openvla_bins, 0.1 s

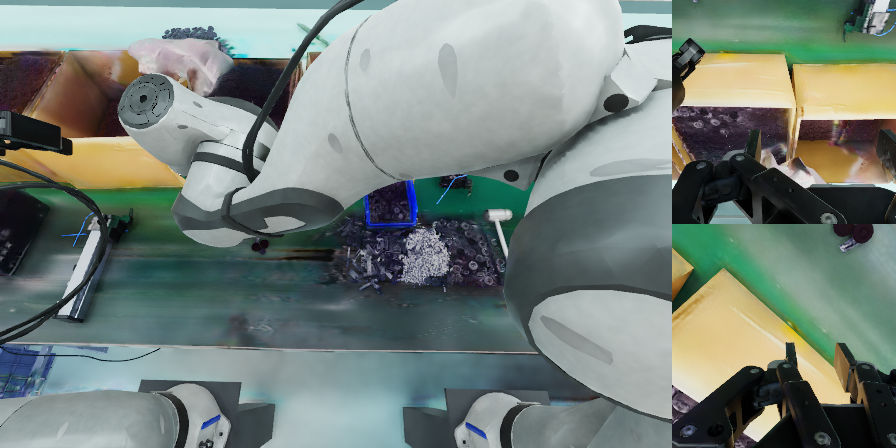R -214 -73 679, -2 18 98, -74 66 -14, 34. L -405 -103 431, 1 1 100, -100 0 1, 88. Camera 713, 0 -47 -89

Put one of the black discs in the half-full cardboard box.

130 137 133 122 125 111 97 128 128 128 128 128 128 255
